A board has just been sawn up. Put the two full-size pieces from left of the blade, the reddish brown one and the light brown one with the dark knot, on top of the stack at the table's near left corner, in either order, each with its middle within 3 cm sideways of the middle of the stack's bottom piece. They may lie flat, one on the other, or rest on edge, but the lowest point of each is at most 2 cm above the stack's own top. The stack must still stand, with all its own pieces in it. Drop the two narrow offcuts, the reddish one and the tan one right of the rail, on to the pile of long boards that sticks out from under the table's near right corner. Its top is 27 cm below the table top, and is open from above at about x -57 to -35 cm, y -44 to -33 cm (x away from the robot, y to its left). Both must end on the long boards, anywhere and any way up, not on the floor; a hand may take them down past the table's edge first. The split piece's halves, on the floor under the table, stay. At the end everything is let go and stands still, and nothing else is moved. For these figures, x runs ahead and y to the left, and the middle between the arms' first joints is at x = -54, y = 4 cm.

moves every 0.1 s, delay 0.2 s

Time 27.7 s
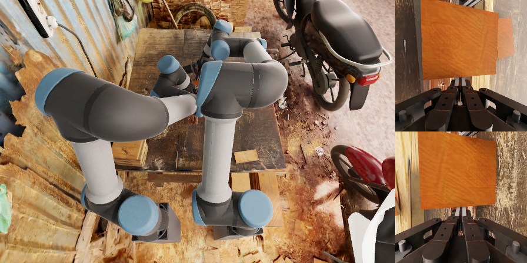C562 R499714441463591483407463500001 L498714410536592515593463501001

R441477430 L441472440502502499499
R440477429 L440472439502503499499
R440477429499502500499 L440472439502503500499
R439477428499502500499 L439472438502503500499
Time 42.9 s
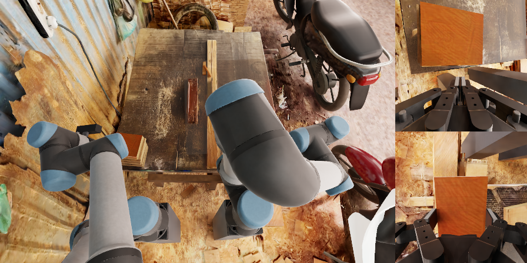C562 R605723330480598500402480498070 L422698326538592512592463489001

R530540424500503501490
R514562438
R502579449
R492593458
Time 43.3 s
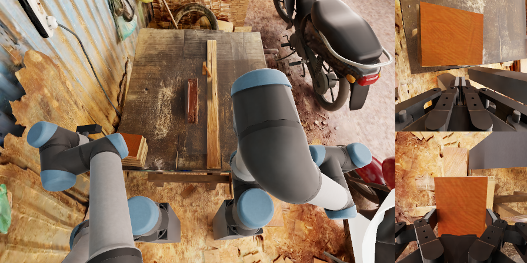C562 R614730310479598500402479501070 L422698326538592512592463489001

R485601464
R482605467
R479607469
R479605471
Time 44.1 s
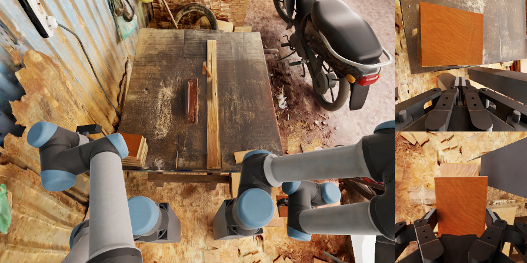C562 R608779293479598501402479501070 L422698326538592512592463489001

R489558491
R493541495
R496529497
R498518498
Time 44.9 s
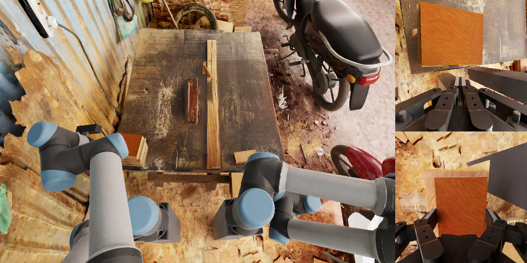C562 R604800289478598501402478501070 L422698326538592512592463489001

R502501499
R502500499
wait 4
R500500500500500499515
R500500500500500499515
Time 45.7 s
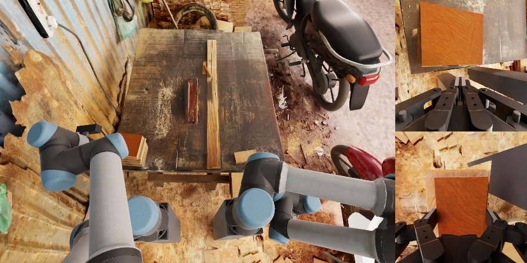C562 R604800289479598500402479501070 L422698326538592512592463489001

R500500500500500500515
R499500500500500500515
R498500500500500501512
hold
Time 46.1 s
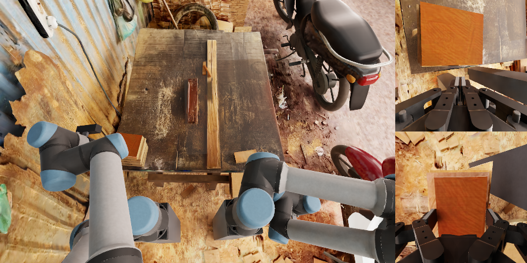C562 R605800289480598500402480501085 L422698326538592512592463489001

hold
hold
hold
hold
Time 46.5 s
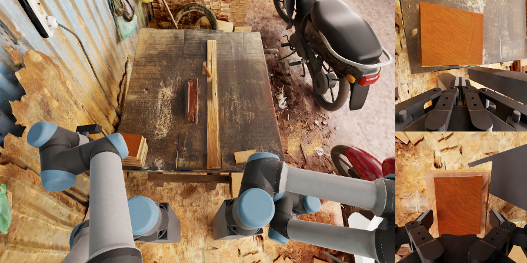C562 R604800289479598500402479501085 L422698326538592512592463489001

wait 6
R502492502
R503485504
R506466509
R508449513
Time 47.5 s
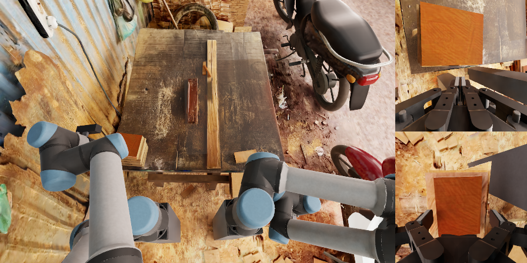C562 R605799289479598500402479501085 L422698326538592512592463489001

R511428518
R513411522
R515400525
R515393527
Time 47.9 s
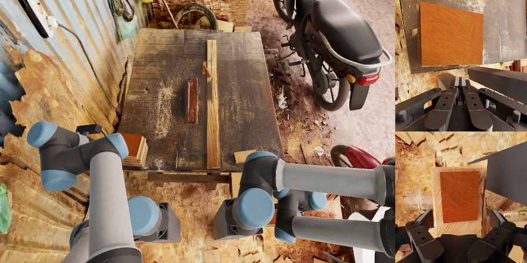C562 R608783293479598500402479501085 L422698326538592512592463489001

R515390528
R514388528
R513389529500501500500
R513389530500502499500
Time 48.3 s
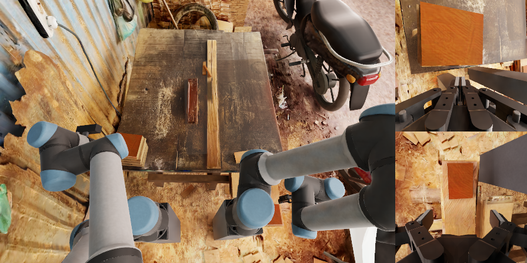C562 R612760298479598500402479501085 L422698326538592512592463489001

R504399536500509498487
R495409543500515497487
R477429555500528496487
R463446565499538494490
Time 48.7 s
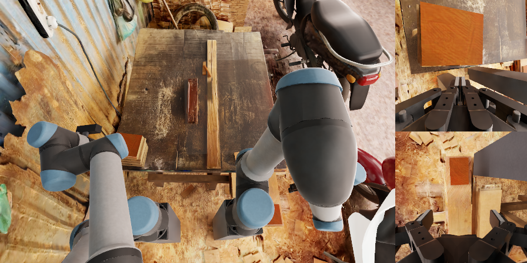C562 R614735306480598501402480505085 L422698326538592512592463489001

R447462572498548493500
R436474575497555492500
R422481569496558493500
R412486563496560493500
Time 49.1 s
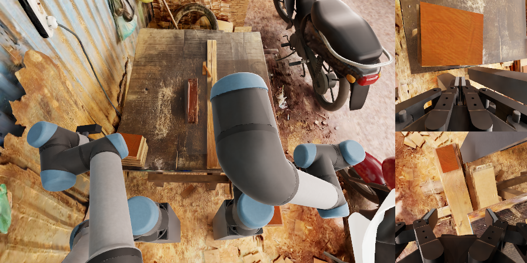C562 R605722321486599505408486537072 L422698326538592512592463489001

R401488552495562493500
R391489543494564494500
R389490534493562494500
R388490528493560495500
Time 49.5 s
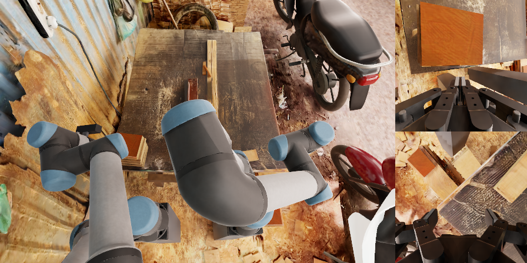C562 R586719336494600505435492576072 L422698326538592512592463489001

R400492521494553496500
R412493516494546497500
R432495511496535498500
R453496506497524498500
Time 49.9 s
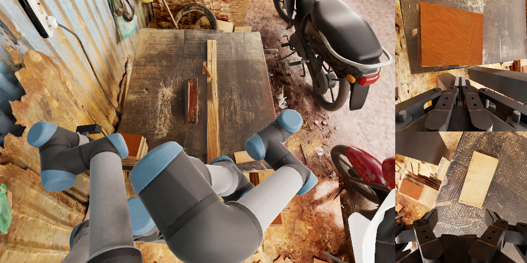C562 R568717341498600502463497593072 L422698326538592512592463489001

R472497504498514499500
R486498502499507499500
R494498502500503500500
R497499501
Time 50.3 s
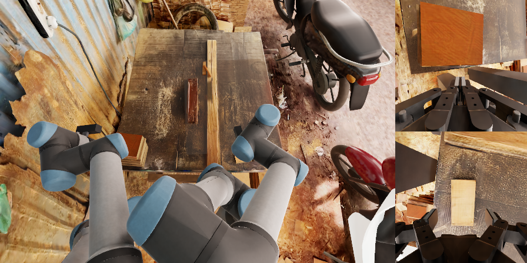C562 R557717343500600500483500598072 L422698326538592512592463489001

hold
hold
hold
hold
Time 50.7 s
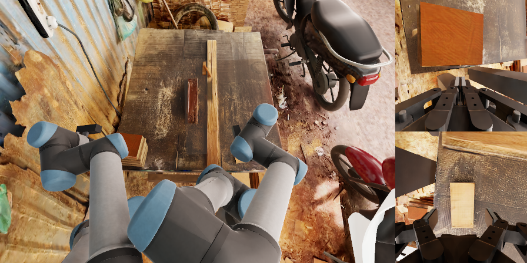C562 R556717343500600500484500599072 L422698326538592512592463489001

hold
R501503500
R501507500
R501517500
R500527500
R500535500
R500541499
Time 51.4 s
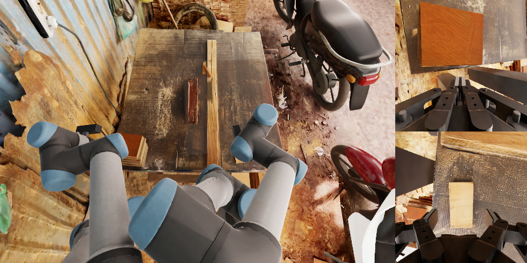C562 R557718343500600501483499599072 L422698326538592512592463489001

R500540499
R499538498
R499531498
R499526498
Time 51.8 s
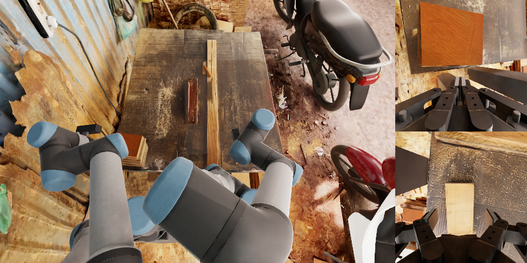C562 R557727344500600501483499599072 L422698326538592512592463489001

R499519498
R499515497
R498510497499500500487
R498506497499500500487
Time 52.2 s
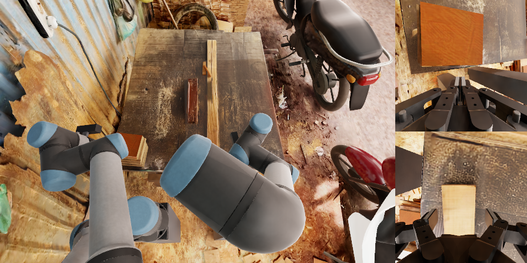C562 R557733344500600501483499599072 L422698326538592512592463489001

R498504497499501500483
R499503498499501500483
R499502498499501500492
R499501498500500500493
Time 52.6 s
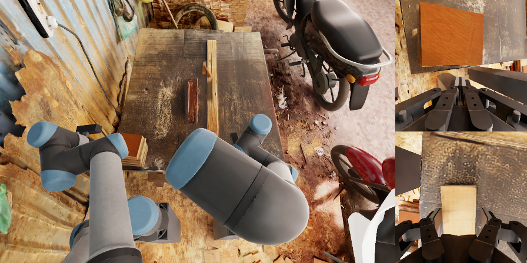C562 R557734344500600500484500599058 L422698326538592512592463489001

R499500498500500500494
R499500499500500500494
R500499500500500500460
R500499500500500500460
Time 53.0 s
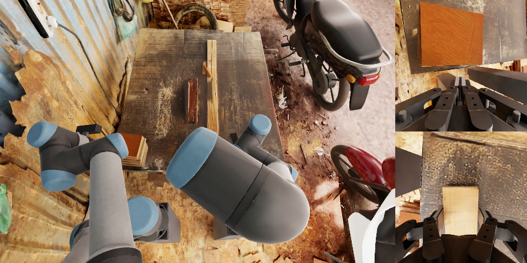C562 R556734343500600500484500599051 L422698326538592512592463489001

R501499500500500500460
R501498500500500500460
R501498501500500500460
hold
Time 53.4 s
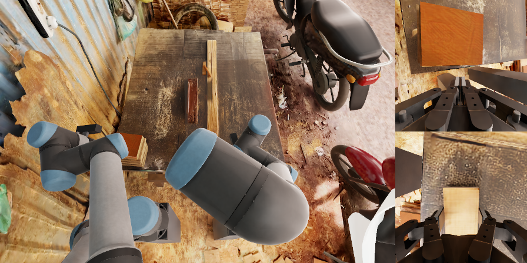C562 R556734343500600500484500599049 L422698326538592512592463489001

R501498501
hold
hold
hold
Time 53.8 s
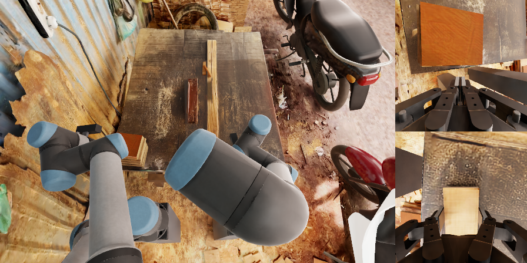C562 R556734343500600500484500599049 L422698326538592512592463489001

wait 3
R500495500
R500490500
R503478499501498500490
R506468499501496500490
R521464496502488500490
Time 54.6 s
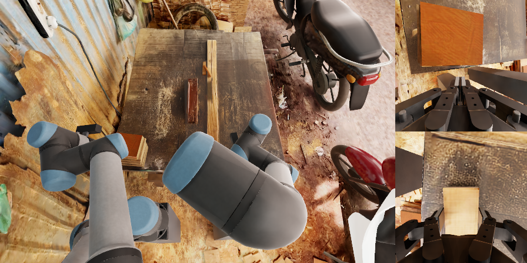C562 R557732343500600500484500599049 L422698326538592512592463489001

R535463493503481501490
R558472488504469502490
R577481484505460502490
R591490477506451504490
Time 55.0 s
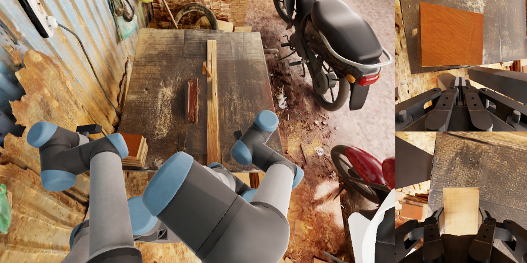C562 R563724342500600502473498596049 L422698326538592512592463489001

R600497471507446504490
R601501459507441506490
R602504447507436507490
R598507433507433509490
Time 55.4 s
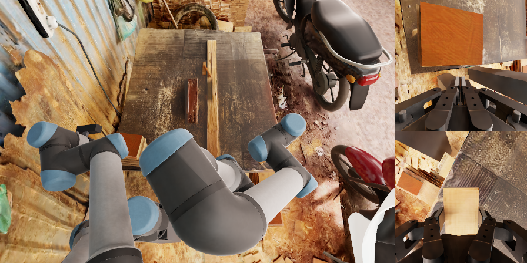C562 R585721337495600505437493577049 L422698326538592512592463489001

R595509419507429510490
R584521417506432510490
R575532417506435510490
R556555430506445509490
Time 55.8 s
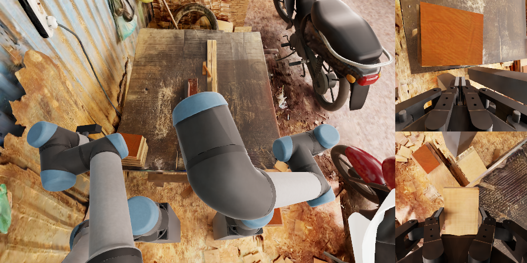C562 R601722327489599505414488549049 L422698326538592512592463489001

R538575445506456507490
R518595464506470505490
R500606483505482503490
R487612496505491502490
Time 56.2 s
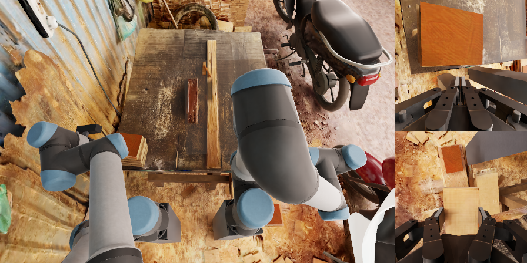C562 R614735312481598503402481510049 L422698326538592512592463489001

R479615504504496501490
R476614508504499501490
R474613510504500501490
R475603509504501501490
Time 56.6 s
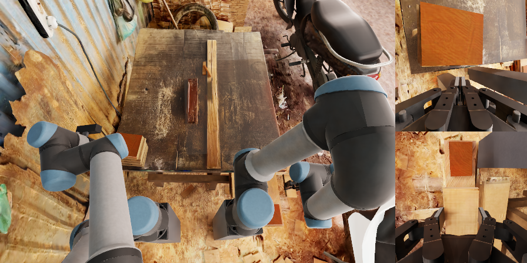C562 R613762311480598505402480502049 L422698326538592512592463489001

R477595509503500501490
R481577507
R485562505
R488545504
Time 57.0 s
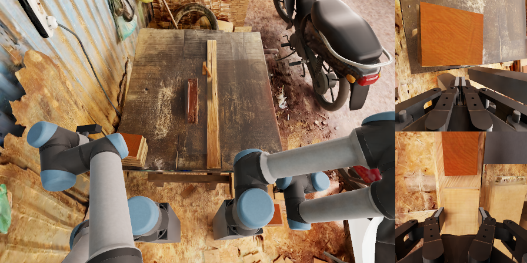C562 R608788313480598508402479501049 L422698326538592512592463489001

R491531503
R493520502
R495511502
R496506501
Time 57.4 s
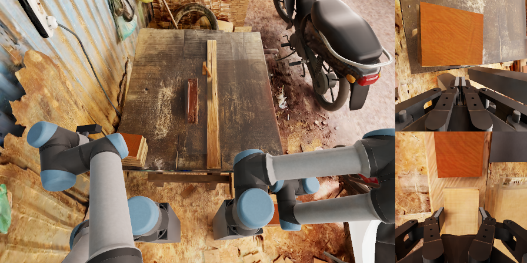C562 R606796314480598508402479501049 L422698326538592512592463489001

R497503501
R497502501
R498501501
R498501501
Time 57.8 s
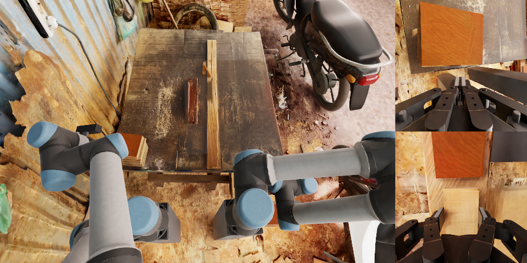C562 R605798314480598508402479501049 L422698326538592512592463489001

hold
hold
hold
hold
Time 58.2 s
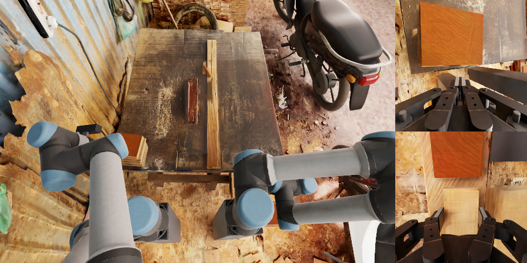C562 R605798314479597508402479501049 L422698326538592512592463489001

hold
R500500500500501500525
R500500500500501500525
R500500500500500500525
R500500500500500500525
R500500500500500500520
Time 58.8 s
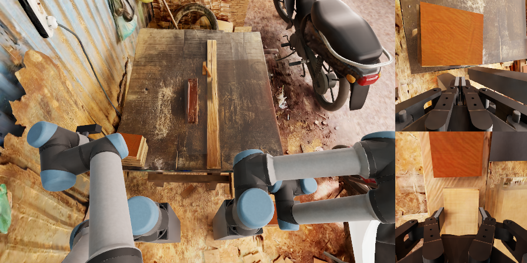C562 R605798314479597509402479501061 L422698326538592512592463489001

R500500500500500500505
hold
hold
hold
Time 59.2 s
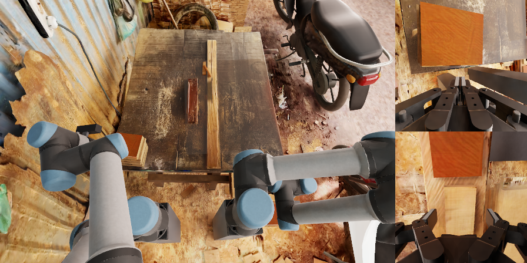C562 R605798314479597509402479501073 L422698326538592512592463489001

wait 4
R501492499
R503485498
R506465497
R510447495
R512436494
R512429493
R510439494
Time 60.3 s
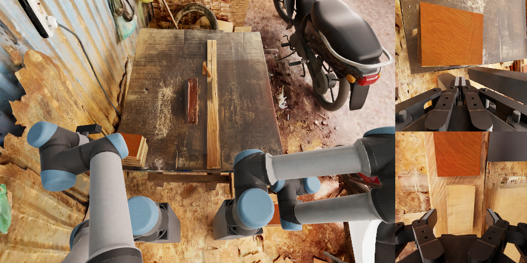C562 R607789313479597509402479501073 L422698326538592512592463489001

R507451495
R504468497
R501481498
R500489499
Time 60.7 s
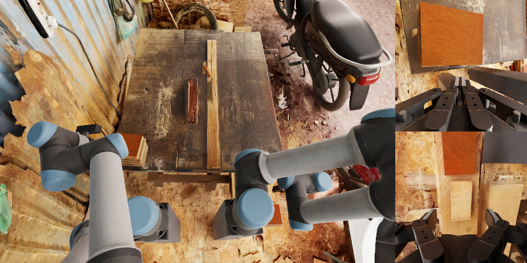C562 R609776312479597509402479501073 L422698326538592512592463489001

R499494499
R499497499
R499498499
hold
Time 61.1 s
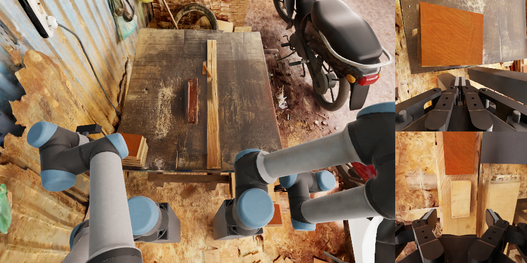C562 R610773312479597509402479501073 L422698326538592512592463489001

hold
hold
hold
hold
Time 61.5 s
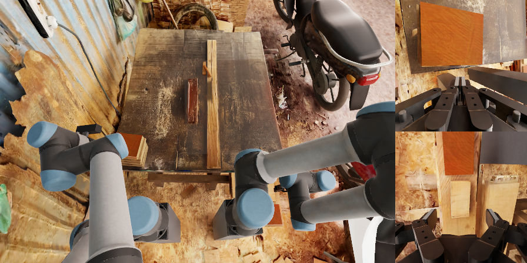C562 R609773312479597509402479501073 L422698326538592512592463489001

hold
hold
hold
hold
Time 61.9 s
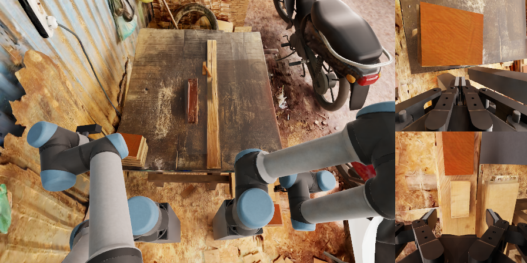C562 R609773312479597509402479501073 L422698326538592512592463489001

hold
hold
hold
hold
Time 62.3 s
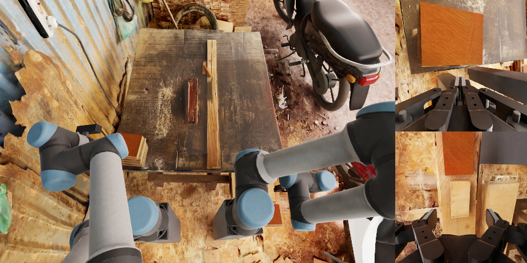C562 R609773312479597509402479501073 L422698326538592512592463489001

hold
hold
